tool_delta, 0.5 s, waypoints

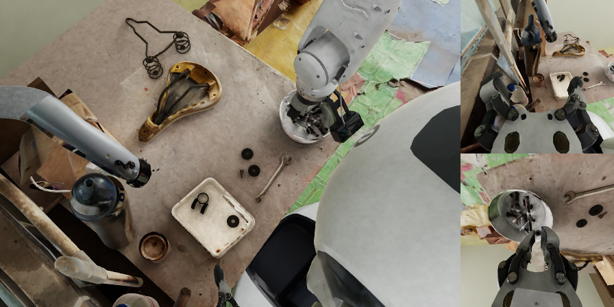R 166 848 404, -1 100 0, -75 -1 -67, 11. L -80 671 10, -61 20 77, 79 5 61, 120. Camera 929, 0 94 34, 100 0 0

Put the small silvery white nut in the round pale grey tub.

R505464522501501501489 L499500501499500500500
